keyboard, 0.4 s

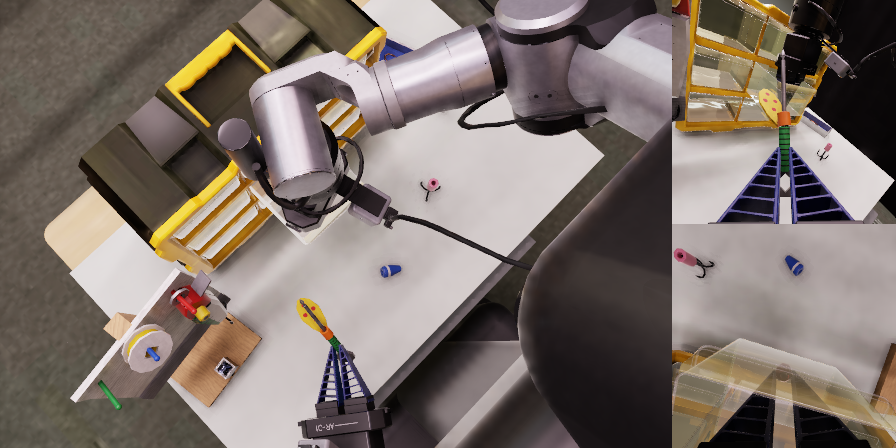R -20 874 196, 16 98 -8, -44 0 -90, 17. L 2 838 -13, -16 3 99, 90 -40 16, 11. Camera 1016, 0 98 19, 100 0 0

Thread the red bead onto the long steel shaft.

R> a3 r22 w2 i1 j2 x17 L> d1 f2 s4 k1 e3 j5 x11
